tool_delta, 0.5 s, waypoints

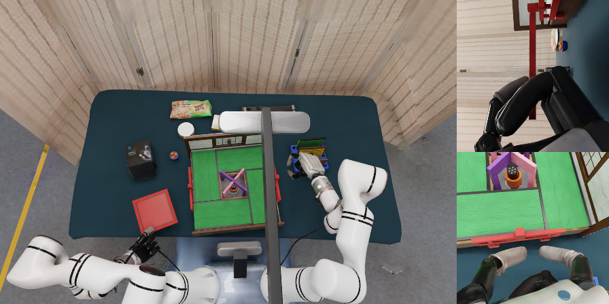R 245 1064 395, -57 82 9, 3 -8 100, 16, tips 14 96 114, 4 116 149, -8 77 94, -25 82 77, -43 75 77. L -268 1125 179, 18 -5 98, -5 100 6, 7, tips 15 98 109, 43 107 137, 34 76 79, 51 74 70, 61 80 51. Camera 1238, 1 92 40, 100 -1 0

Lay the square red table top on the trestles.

R500500500500500500506t500500499i500499500l500500500 L666451604494536479493i500500500m500500500
